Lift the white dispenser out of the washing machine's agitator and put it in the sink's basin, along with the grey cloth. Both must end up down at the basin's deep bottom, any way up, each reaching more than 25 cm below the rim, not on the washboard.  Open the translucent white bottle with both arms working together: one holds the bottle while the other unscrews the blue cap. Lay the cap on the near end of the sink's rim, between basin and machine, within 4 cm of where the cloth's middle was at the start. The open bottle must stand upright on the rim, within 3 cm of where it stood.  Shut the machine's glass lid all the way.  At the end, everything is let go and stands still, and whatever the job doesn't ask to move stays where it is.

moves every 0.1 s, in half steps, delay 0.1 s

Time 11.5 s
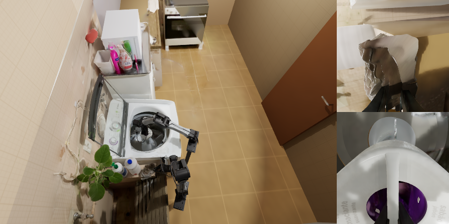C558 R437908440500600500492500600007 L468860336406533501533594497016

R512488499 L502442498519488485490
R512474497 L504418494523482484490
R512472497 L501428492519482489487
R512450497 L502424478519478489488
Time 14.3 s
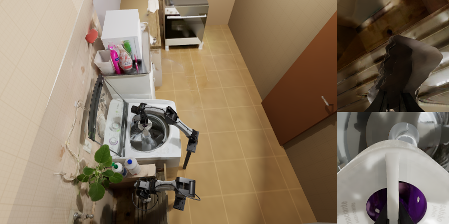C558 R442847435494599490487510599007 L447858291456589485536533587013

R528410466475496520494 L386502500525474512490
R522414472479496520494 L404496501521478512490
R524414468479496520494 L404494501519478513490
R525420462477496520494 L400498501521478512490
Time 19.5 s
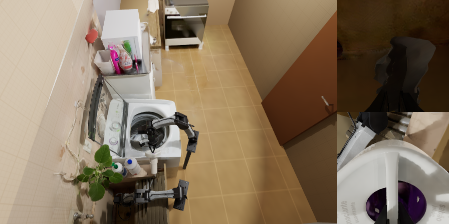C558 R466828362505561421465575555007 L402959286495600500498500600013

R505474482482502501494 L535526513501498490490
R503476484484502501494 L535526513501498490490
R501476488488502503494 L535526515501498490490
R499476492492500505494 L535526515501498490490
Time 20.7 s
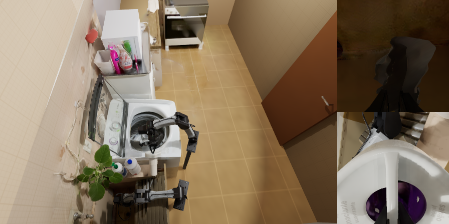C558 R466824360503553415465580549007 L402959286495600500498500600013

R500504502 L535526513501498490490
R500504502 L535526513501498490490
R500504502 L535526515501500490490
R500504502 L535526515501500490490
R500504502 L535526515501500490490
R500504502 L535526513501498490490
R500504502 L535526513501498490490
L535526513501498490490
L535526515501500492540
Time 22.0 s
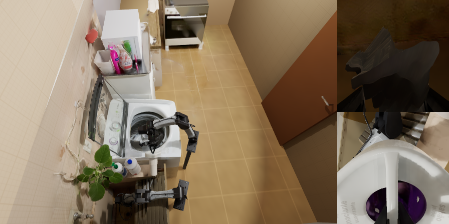C558 R466824360503553415465580548007 L406962286498600500498500600065

L497492508500498500511
L482486505
L482486505
L482486503
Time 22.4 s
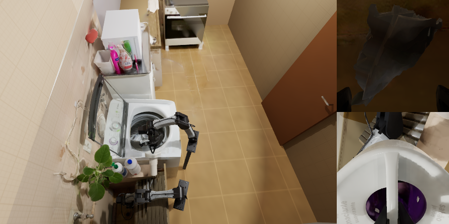C558 R466824360503553415465580548007 L409964287500600500497500600083

L474464502500502504506
L466442499500502506506
L454404497499502508511
L436372497499502514508
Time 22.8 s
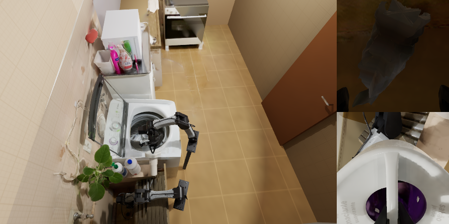C558 R466824360503553415465580549007 L410962287503600500497500600090

L427342495498508524506
L429330495496516530500
L450330496496522530500
L456336495494528533500
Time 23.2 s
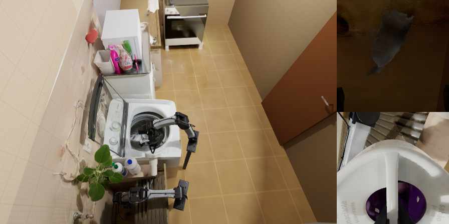C558 R466824360503553415465580549007 L406938287498600500500500600097

L464340497494530533500
L470342496492532531500
L470340498492532531500
L472336498492534531500
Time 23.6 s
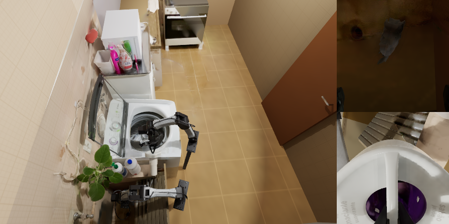C558 R466824360504553415465580549007 L406915287490599500512501599097

L484340499494534531500
L498346500496536530500
L514356505500538532500
L527364508504542532500
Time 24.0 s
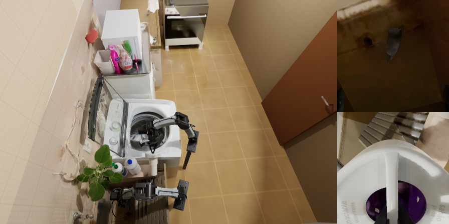C558 R466824360504553415465580549007 L408891288479598501526504596097

L541372511508544533500
L547376515511546537500
L557382512513546539500
L563386513517548541500
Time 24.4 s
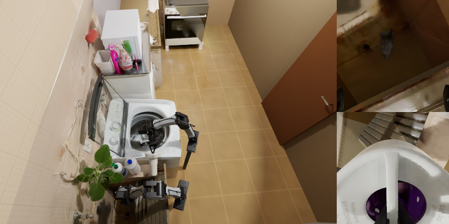C558 R466824360504553415465580549007 L420874291470595512544503590097

L564390519519550541500
L566392525519552541500
L569400533521554539500
L579410540521556535500
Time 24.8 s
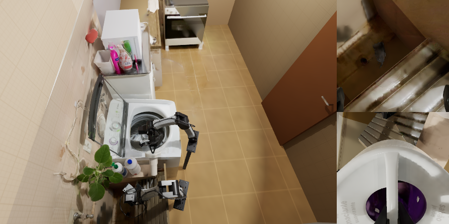C558 R466824360504553415465580549007 L431857294459587528562504579097

L586426548522556528500
L590436554524556522500
L589446560525556518500
L585454564525554516500
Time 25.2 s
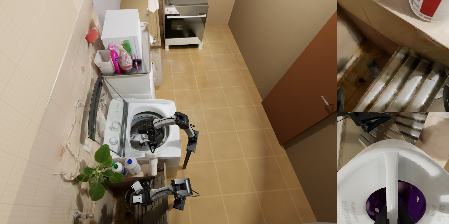C558 R466824360504553415465580549007 L441847299457579544576505564097

L568468551521542512500
L570470551523542510500
L572468555523544512500
L562472546521536510500
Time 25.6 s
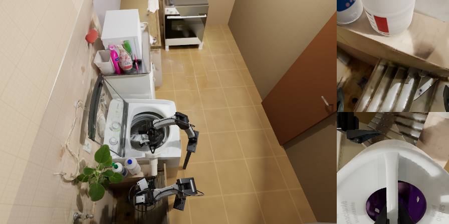C558 R466824360504553415465580549007 L450841306464572559588505547097

L568468549523538512500
L572466557525540512500
L564472549521534510500
L568472557523536510500
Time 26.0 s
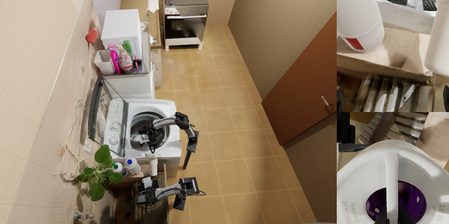C558 R466824360504553415465580549007 L458837313473565571595506531097

L571472567525540510500
L560478554521532509500
L545494563519526507500
L531510570517518507500
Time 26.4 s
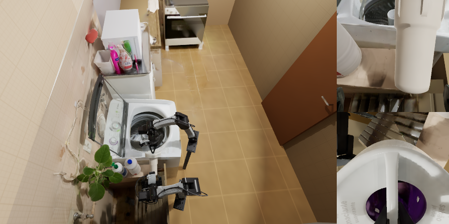C558 R466825360504553415465580549007 L465834321483559579598507516097

L523514570515514507500
L500512558513506509500
L481508545511498511500
L479510542511496511500
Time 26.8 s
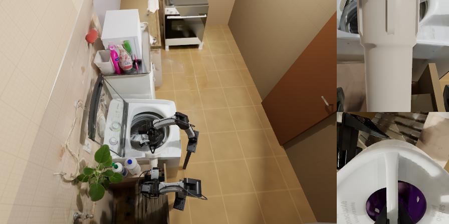C558 R466825360504553415465580549007 L470839331490557582600505508097

L481512536509496509500
L480510528507496508500
L480508522505496508500
L483512517503496508500
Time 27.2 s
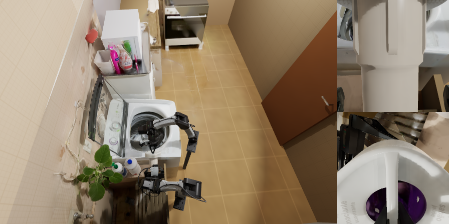C558 R466825360504553415465580549007 L469840336489554583599506509097

L487516515500496506500
L489516515500498506500
L487516515500498506500
L489514511502498506500
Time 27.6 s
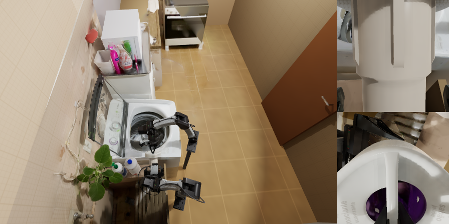C558 R466825360504553415465580549007 L468841339489555583599506509097

L490510505502498506500
L492506501502498506500
L494506500500498506500
L496506500
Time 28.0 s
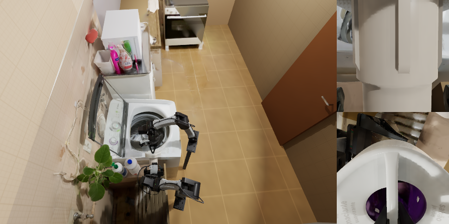C558 R466825360504553415465580549007 L467842339489555583599506510097

L496506500500498506500
L496504500
L496500500
L496498500
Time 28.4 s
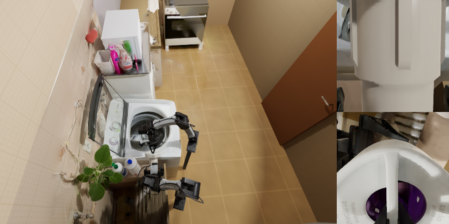C558 R466825360504553415465580549007 L467843339487554583599507511097

hold
hold
hold
hold
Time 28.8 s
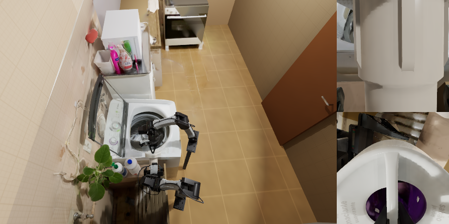C558 R466825360504553415465580549007 L467843339486554583599508511097

L508500499500500500476
L514502501500500500476
L512500501500500500460
L504494502502500502465
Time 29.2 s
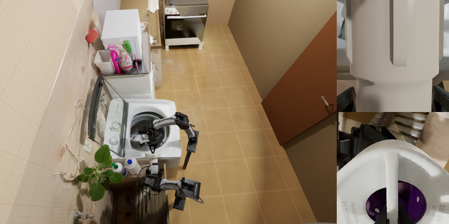C558 R466825360504553415465580549007 L469844339488555583599507510061

L498490502502500504479
L500490502502502502485
L500490502502502502485
L500490502502502502485
R498500500500500502523 L500490502
R498500500500500502523 L500490502
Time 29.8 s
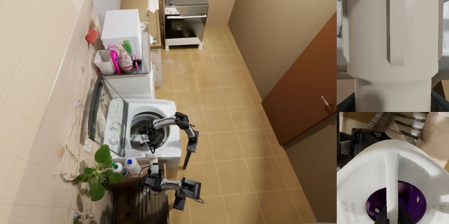C558 R466825360504553415466580549009 L468844339487555583599507511055

R498500500500500502517 L500490502
L500490502
L498490502
L498492502
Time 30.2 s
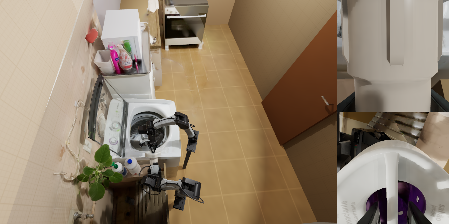C558 R466824360504553415466580549028 L469844339487555582599507511055

R496484526502500502506 L499488480500498500490
R496468550502500502506 L499484458496496498490
R498466550 L499482460
R502468554 L502480446496496496490
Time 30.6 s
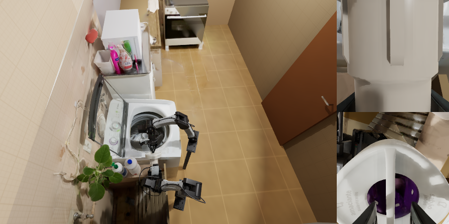C558 R464821364501553415463579549034 L468843334485557581599507514055

R512474547502496494500 L511482435493496492490
R511474545502496494500 L515482425491494491490
R508484533502498498500 L518480420491496489490
R509492515502500502500 L522484420491496487490
